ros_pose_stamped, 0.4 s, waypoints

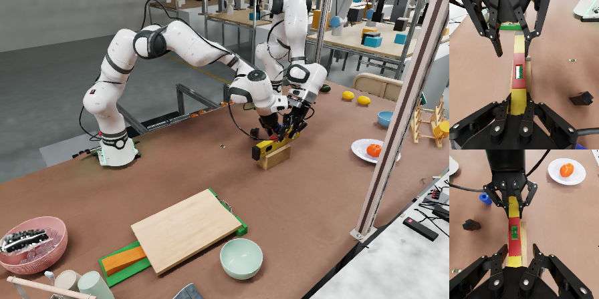R 481 47 155, 1 41 -91, 100 1 1, 63. L 460 154 117, 2 -56 -82, -100 -1 -2, 34. Camera 1270 -850 857, -67 51 -55, 61 79 -1
right_pose: {position: {x: 0.4814, y: 0.0469, z: 0.1545}, orientation: {x: -0.687, y: -0.696, z: -0.151, w: 0.144}}
right_gripper: {position: 0.0632}
left_pose: {position: {x: 0.4601, y: 0.1539, z: 0.1170}, orientation: {x: 0.677, y: -0.674, z: 0.216, w: 0.203}}
left_gripper: {position: 0.0335}

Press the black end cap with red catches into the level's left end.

right_pose: {position: {x: 0.4645, y: 0.0542, z: 0.1559}, orientation: {x: -0.681, y: -0.702, z: -0.144, w: 0.153}}
right_gripper: {position: 0.0635}
left_gripper: {position: 0.0002}
